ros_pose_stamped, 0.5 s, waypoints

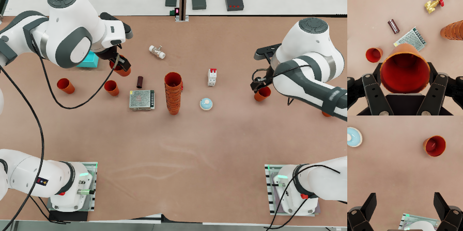R 351 -339 270, -2 -3 -100, 25 -97 2, 88. L 408 253 365, 14 -10 -99, -57 -82 1, 68. Camera -39 29 1061, 32 2 -95, 1 -100 -1
right_pose: {position: {x: 0.3506, y: -0.3393, z: 0.2704}, orientation: {x: 0.992, y: 0.124, z: -0.013, w: 0.014}}
right_gripper: {position: 0.0881}
left_pose: {position: {x: 0.4081, y: 0.2528, z: 0.3646}, orientation: {x: 0.951, y: -0.298, z: 0.081, w: 0.029}}
left_gripper: {position: 0.0683}

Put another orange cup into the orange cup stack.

right_pose: {position: {x: 0.3459, y: -0.5009, z: 0.2228}, orientation: {x: 0.998, y: -0.060, z: 0.001, w: -0.002}}
right_gripper: {position: 0.0886}
left_pose: {position: {x: 0.3674, y: 0.1191, z: 0.4542}, orientation: {x: 0.901, y: -0.416, z: 0.109, w: 0.058}}
left_gripper: {position: 0.0283}
